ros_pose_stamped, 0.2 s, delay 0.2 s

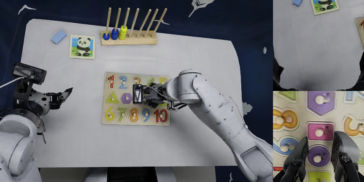R 438 13 47, 3 46 -89, 100 -5 0, 35. L 458 345 212, 78 -23 -59, -28 -96 0, 120. Camera 290 205 846, 21 -20 -96, -5 -98 19
right_pose: {position: {x: 0.4378, y: 0.0134, z: 0.0475}, orientation: {x: -0.705, y: -0.669, z: -0.172, w: 0.160}}
right_gripper: {position: 0.0346}
left_pose: {position: {x: 0.4583, y: 0.3446, z: 0.2124}, orientation: {x: 0.882, y: -0.126, z: 0.449, w: 0.065}}
left_gripper: {position: 0.1202}

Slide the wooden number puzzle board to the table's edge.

right_pose: {position: {x: 0.4374, y: 0.0178, z: 0.0458}, orientation: {x: -0.700, y: -0.675, z: -0.169, w: 0.162}}
right_gripper: {position: 0.0338}
